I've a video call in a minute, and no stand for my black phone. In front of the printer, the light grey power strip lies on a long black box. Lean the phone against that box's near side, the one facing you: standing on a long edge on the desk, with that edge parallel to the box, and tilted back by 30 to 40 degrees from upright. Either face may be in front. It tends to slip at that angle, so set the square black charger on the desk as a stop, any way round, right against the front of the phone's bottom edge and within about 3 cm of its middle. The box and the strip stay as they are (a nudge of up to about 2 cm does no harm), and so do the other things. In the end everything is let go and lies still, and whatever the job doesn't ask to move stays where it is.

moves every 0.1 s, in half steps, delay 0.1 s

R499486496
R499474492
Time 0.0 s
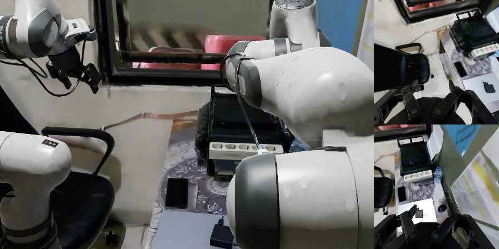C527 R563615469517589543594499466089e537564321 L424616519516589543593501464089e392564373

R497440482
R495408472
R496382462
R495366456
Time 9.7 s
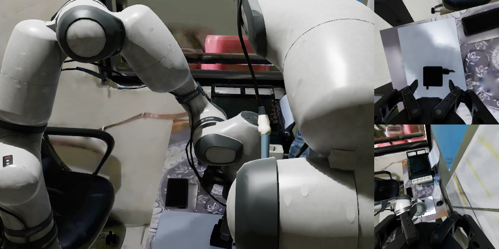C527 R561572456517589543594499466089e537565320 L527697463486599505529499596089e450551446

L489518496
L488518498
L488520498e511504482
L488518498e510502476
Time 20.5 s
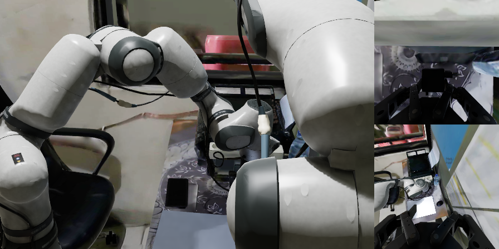C527 R561572456517589543594499466089e537565320 L550707514501599514600500494065e463571466

L497494496500498500519
L497494496500498500511
L495486495
L493478493
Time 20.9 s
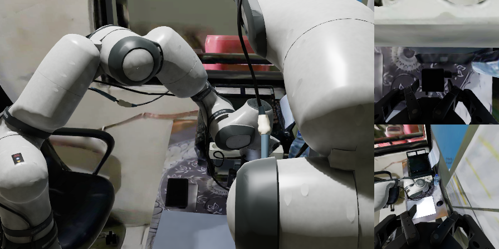C527 R561572456517589543594499466089e537565320 L550706514501599514600500494083e463570465

L476466492498498500505
L457456487496498501505
L424462484492498501505
L398468483490498502500
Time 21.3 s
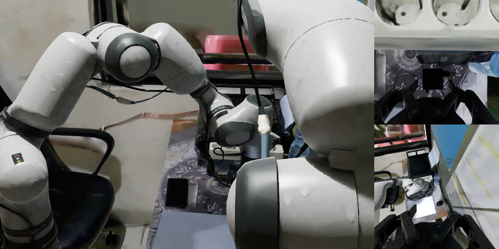C527 R561572456517589543594499466089e537565320 L549703514502599515600499494089e461568465

L396478483490498502500
L391486482488498500500
L393492477488498500500
L394494475488498498500
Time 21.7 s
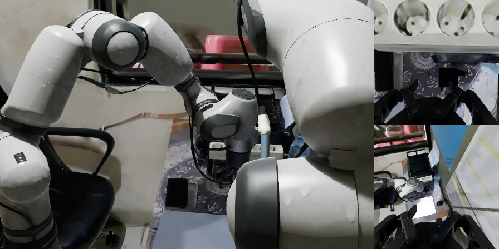C527 R561572456517589543594499466089e537565320 L536700514500599513600501495089e454561464

L392494476489498498500
L392494476489498496500
L395492477489498496500
L395490477489498496500
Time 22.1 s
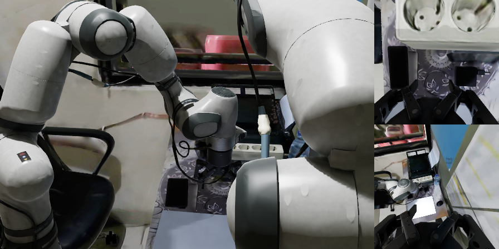C527 R561572456517589543594499466089e537565320 L522700514499600509600501496089e447555464

L393490477489498498500
L397490479491498497500
L428490480493500497500
L438490480493500497500
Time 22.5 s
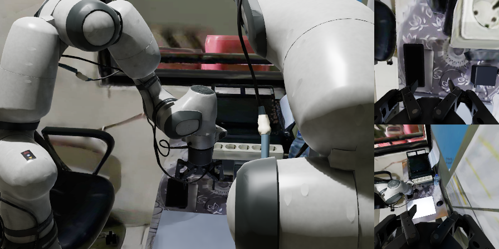C527 R561572456517589543594499466089e537565320 L507700513499600505600501497089e441551463

L446492481493500497500
L448494480493500497500
L453494484495498497500
L459494485495498497500
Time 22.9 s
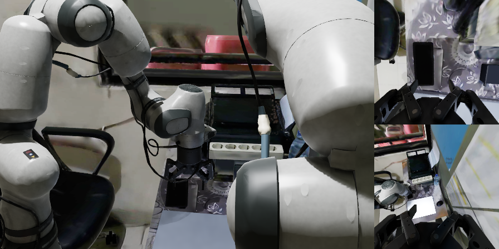C527 R561572456517589543594499466089e537565320 L500699512498600503600502497089e437549462

L467494485
L473494486
L476494488
L478494488
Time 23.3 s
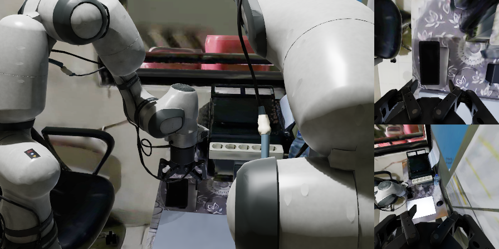C527 R561572456517589543594499466089e537565320 L495699512498600502600502498089e434547461

L478494488
L480496489497500496500
L484496490
L490496489
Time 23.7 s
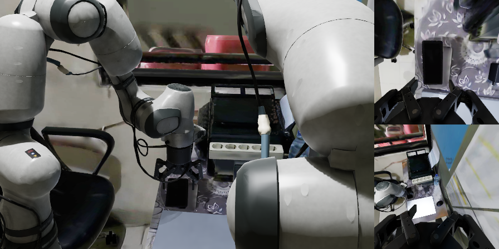C527 R561572456517589543594499466089e537565320 L492699512498600501600502498089e433547460

L494496491
L496496490
L496496490
L496496490
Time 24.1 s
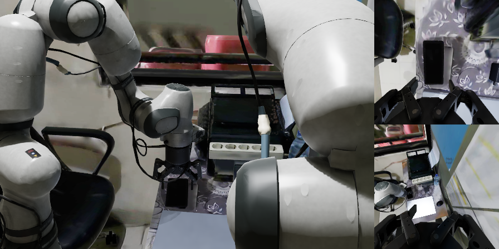C527 R561572456517589543594499466089e537565320 L492699512498600501600502498089e433546460

L497496492
L497498494
L497498496
hold
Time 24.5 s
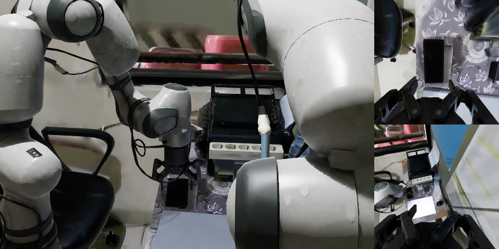C527 R561572456517589543594499466089e537565320 L491698511500600501600500498089e432546460

hold
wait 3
L502518502
L500536500
L500536500
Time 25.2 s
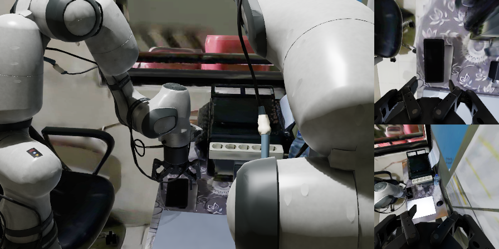C527 R561572456517589543594499466089e537565320 L491698510500600501600500498089e432546460

L500546500
L500548502
L501548506
L501544506
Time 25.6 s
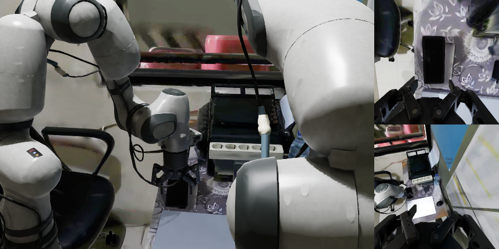C527 R561572456517589543594499466089e537565320 L491702509501600500600499498089e433547462

L501540508
L502536510
L504528510
L504528512
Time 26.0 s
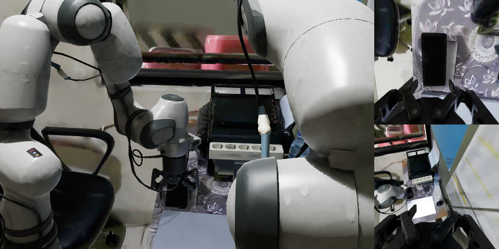C527 R561572456517589543594499466089e537565320 L490706509501600500600499498089e435549464

L506530511
L506528511
L506526511
L508522511
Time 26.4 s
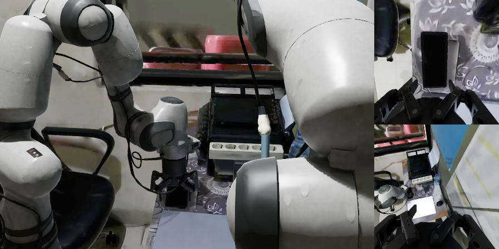C527 R561572456517589543594499466089e537565320 L490708509501600500600499498089e436550465

L508518511
L510516511
L510514512
L510514511
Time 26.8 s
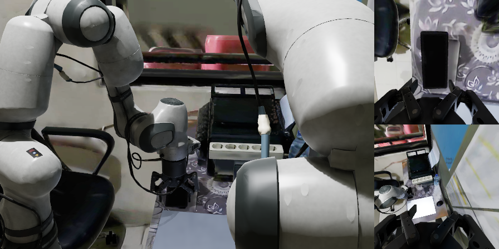C527 R561572456517589543594499466089e537565320 L490709509501600500600499497089e437551466

L507510507
L503508504
hold
hold
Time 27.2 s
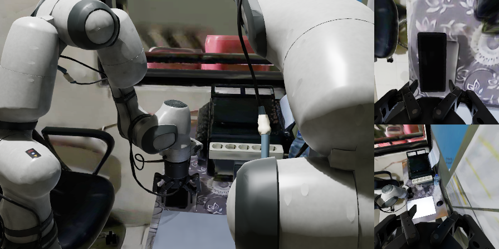C527 R561572456517589543594499466089e537565320 L491711510500600501600500498089e439552467

L498496498
L498494498
L498494498
L498494498
L498494498
L498494498
L498494498
L498494498498500498460
L497496496498500498460
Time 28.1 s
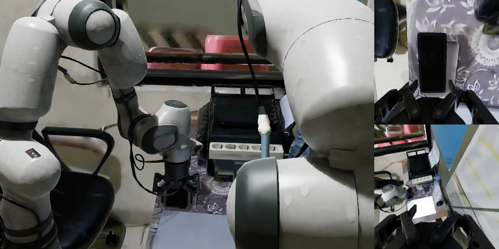C527 R561572456517589543594499466089e537565320 L491711511500600501600500498087e439552467

L497496496498500500460
L495498495498500500460
L495500495498500500460
L495498495498500500460
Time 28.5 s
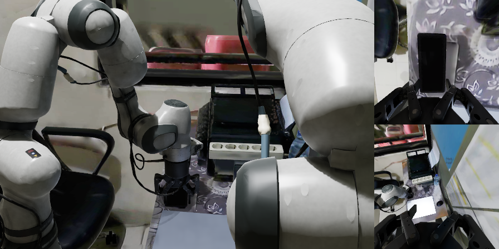C527 R561572456517589543594499466089e537565320 L491711511500600501600500498075e439552467

L497498496
L497498496
L497498496
L497500496
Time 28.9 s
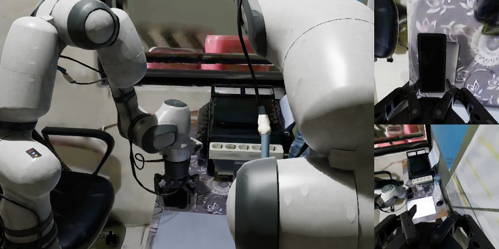C527 R561572456517589543594499466089e537565320 L491711511500600500600500498075e438552467

L497488496
L498474498
L503454495502504502490
L509436494507510505490
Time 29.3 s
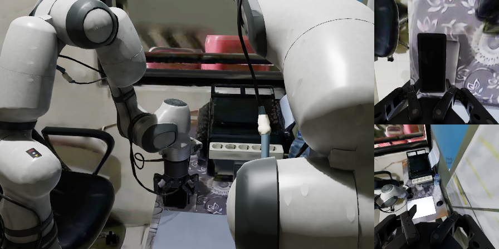C527 R561572456517589543594499466089e537565320 L491710510500600499600500498075e437551466

L519436483514518512490
L526442473521528519490
L535456468528534524490
L539466465531536525490
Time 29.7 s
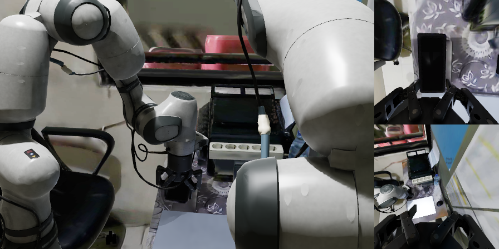C527 R561572456517589543594499466089e537565320 L493702507494600504599507488075e435548460

L542474473533536525490
L546476484533536525490
L550478498535536525490
L554478505535536525490
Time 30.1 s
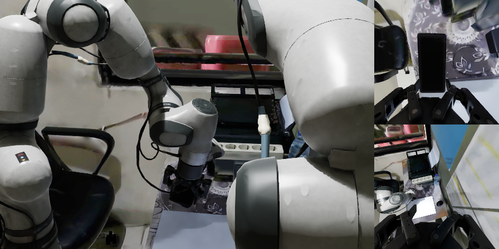C527 R561572456517589543594499466089e537565320 L497698499483596520593523470075e438546453

L557480511535536525490
L561484514535538525490
L564490518535538525490
L566496519533538527490
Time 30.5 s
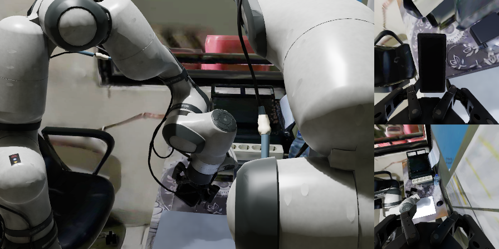C527 R561572456517589543594499466089e537565320 L501693498476589538581540457075e441547449

L569498523533538527490
L571500527533540525490
L574502532533540525490
L573502534533542525490
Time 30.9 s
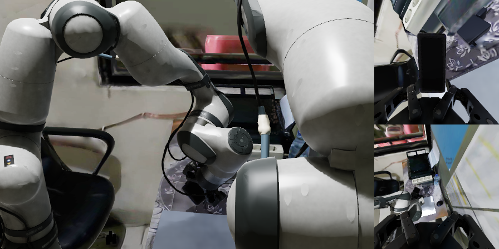C527 R561572456517589543594499466089e537565320 L507691499473579555565557450075e447549447

L573502538533542527490
L576500540533544527490
L576500544533544527490
L577502548533544529490
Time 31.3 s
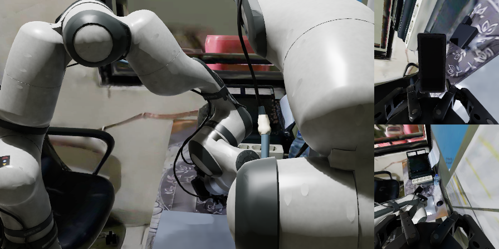C527 R561572456517589543594499466089e537565320 L513689503475567571546572448075e453553445

L576502554533544529490
L577504558533544529490
L578504564531544529490
L578504566531544529490
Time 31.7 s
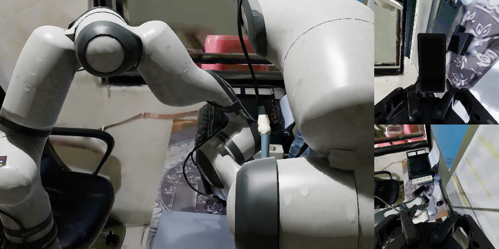C527 R561572456517589543594499466089e537565320 L520687510483552583525584452075e459557444

L578506568531544527490
L574506565529540526490
L566508552526534520490
L558512545521528517490
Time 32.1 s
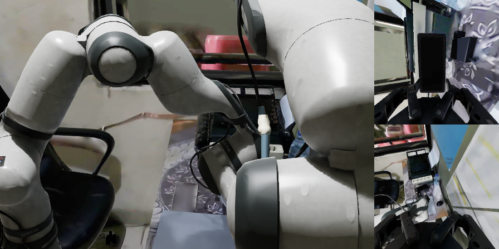C527 R561572456517589543594499466089e537565320 L526687519493540591505592460075e463562445

L553512538516522513490
L548514532514520510490
L543512529512518508490
L541514526511516506490
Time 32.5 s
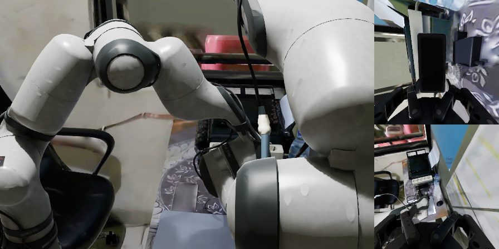C527 R561572456517589543594499466089e537565320 L529687524498534594496594466075e466565445

L538514518509514505490
L537516516507512505490
L535518516507510503490
L536520518507510503490
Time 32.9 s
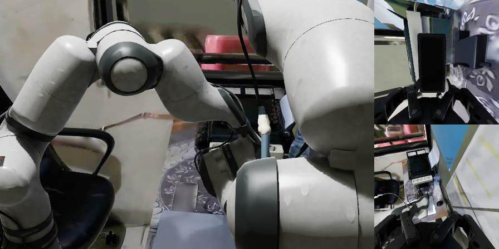C527 R561572456517589543594499466089e537565320 L530687527500532595494595468075e467566446

L533520517507510503490
L533518513505510503490
L532516507504510501490
L531514505504510501490
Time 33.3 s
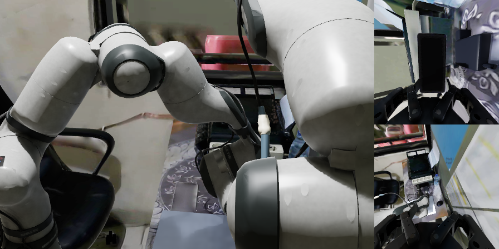C527 R561572456517589543594499466089e537565320 L531688529500531595493595469075e468567446

L531514505504510501490
L531514503504510501490
L527516502502508500490
L518514501
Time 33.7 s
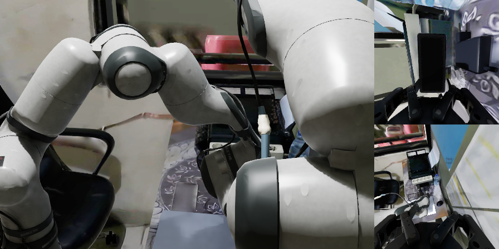C527 R561572456517589543594499466089e537565320 L533688529502529596491595471075e469568446

L512510500
L504504501
hold
hold
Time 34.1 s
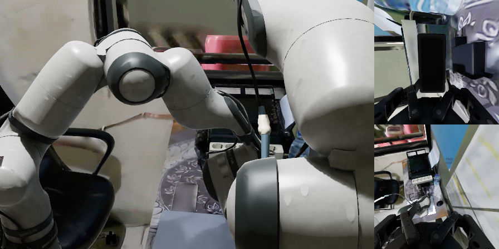C527 R561572456517589543594499466089e537565320 L535690529504529596490595472075e470570445

L496498499
L496498499
L495498497
L496498499
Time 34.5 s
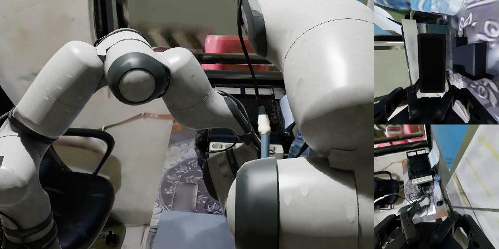C527 R561572456517589543594499466089e537565320 L535690529504529596491595471075e470570445

L496498499
L496496499
L496498499
L498504500
L499510504502500500490
L499522506
L499534508
L499536508
L502538510496500501490
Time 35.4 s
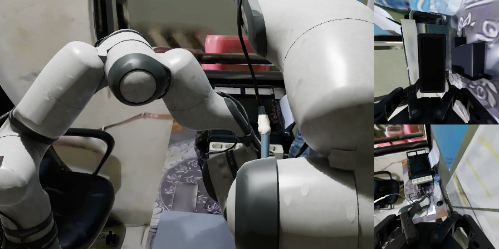C527 R561572456517589543594499466089e537565320 L535691529505529596492595471075e471571446

L506536511492500501490
L508534513490498500490
L508532511490498502490
L506532511484498503490
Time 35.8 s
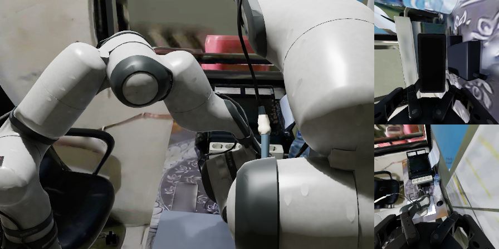C527 R561572456517589543594499466089e537565320 L534694530505532595493595469075e471572447

L508534511478498504490
L508530511477498506490
L506522511477496506490
L504516510477496506490
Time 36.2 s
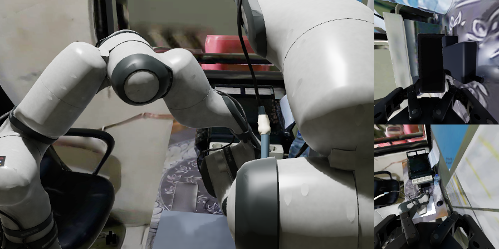C527 R561572456517589543594499466089e537565320 L535699531506540591492591460075e471572449

L503508504483496505490
L502504502488496504490
L502502498495496505490
L501502496497498505490
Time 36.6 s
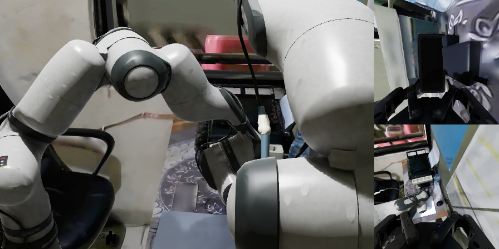C527 R561572456517589543594499466089e537565320 L535700532505546588492589454075e469571451

L501504496497498505490
L500502498497498505490
hold
hold
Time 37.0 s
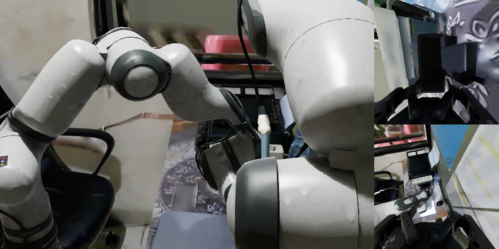C527 R561572456517589543594499466089e537565320 L535700531504547588491588453075e469571452

hold
hold
hold
hold
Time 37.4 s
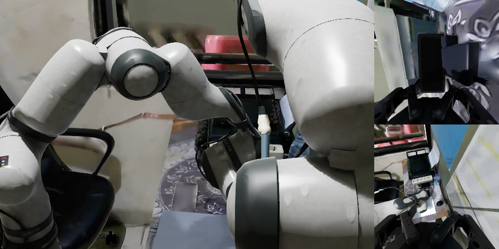C527 R561572456517589543594499466089e537565320 L535700532503548588491587452075e469571452

L502500498500500500514
L499500496500500500507
L499498496500500500507
hold
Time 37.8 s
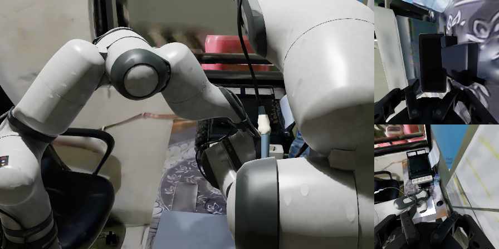C527 R561572456517589543594499466089e537565320 L535700532503548588491587452082e469571452

L499496494
L498494490
L496482476
L496470464
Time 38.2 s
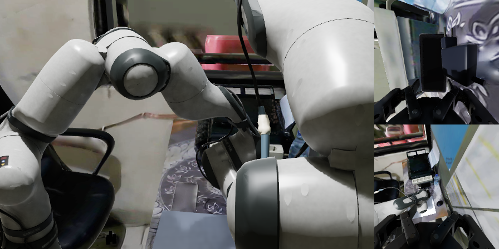C527 R561572456517589543594499466089e537565320 L536700531503549587491587452082e469570452

L493448444
L488430429
L481422422
L476420419
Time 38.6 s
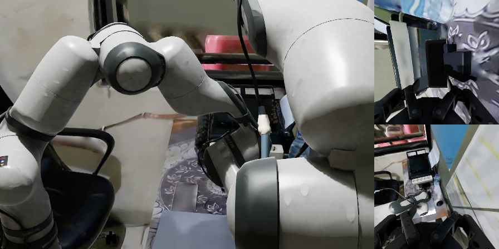C527 R561572456517589543594499466089e537565320 L538694525504549587492587451082e466566449

L473434434
L471450450
L471472470
L473488484
